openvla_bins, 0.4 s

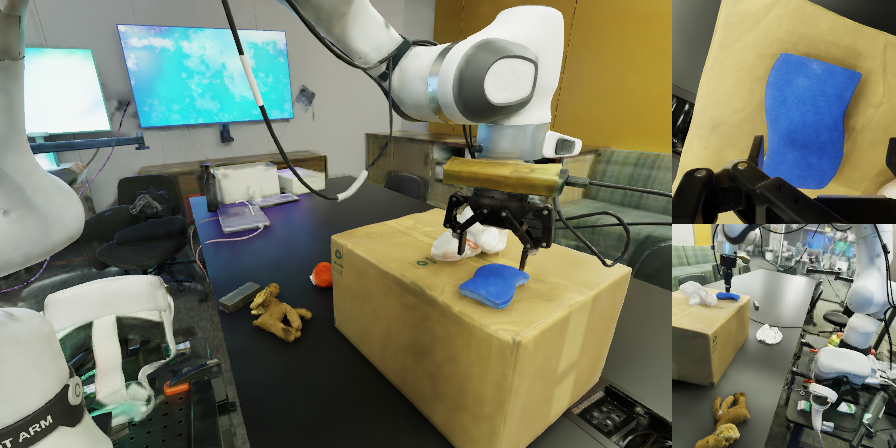R 247 60 532, 4 93 37, -79 -20 58, 88. Camera 560, -4 -94 -35

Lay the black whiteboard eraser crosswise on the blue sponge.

87 119 140 127 128 128 255
